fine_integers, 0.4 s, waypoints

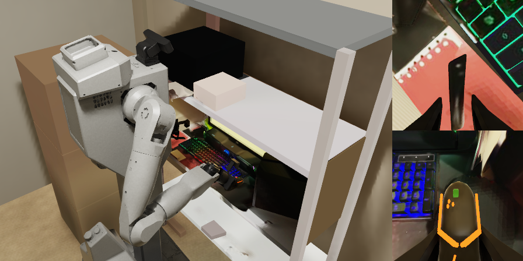R 374 -256 70, 70 1 -71, 1 -100 0, 40. L 403 285 29, 31 -1 -95, -59 -79 -19, 33. Camera -569 -1244 1307, 49 67 -56, 81 -59 0
37365,-25567,6952,-29037,-180,-11862,4045,40295,28471,2945,-28409,9857,-4605,3300

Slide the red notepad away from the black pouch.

37470,-25364,7008,-29042,-189,-11888,3337,42053,28306,5448,-28115,10033,-5004,3326
